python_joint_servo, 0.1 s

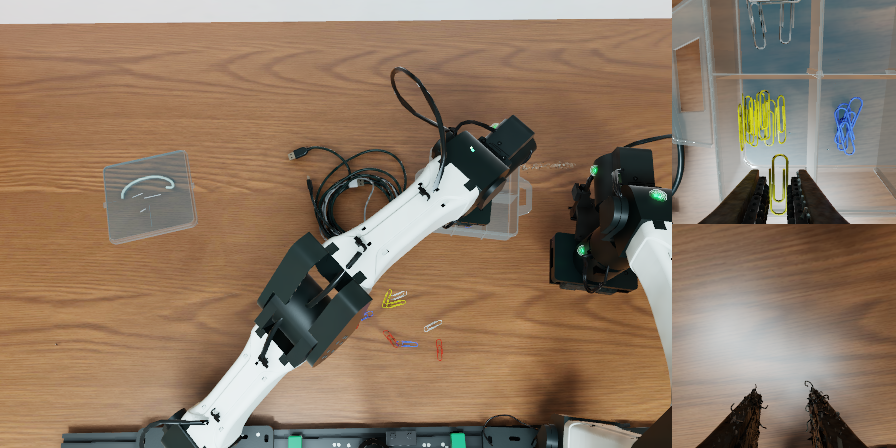R joints -5 84 61 -68 -1 1, 236 -274 111, -2 0 -100, -14 -99 0, 17. L joints -49 140 127 -68 -7 -40, 361 -115 65, 20 -2 -98, -13 -99 0, 7. Camera 41 30 897, 34 3 -94, 1 -100 -3
right.servo_j([-0.086, 1.471, 1.068, -1.188, -0.013, 0.024])
right.gripper.move(0.017)
left.servo_j([-0.852, 2.449, 2.224, -1.186, -0.119, -0.690])
left.gripper.move(0.007)

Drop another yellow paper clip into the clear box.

right.gripper.move(0.018)
left.servo_j([-0.839, 2.459, 2.184, -1.161, -0.111, -0.677])
left.gripper.move(0.000)
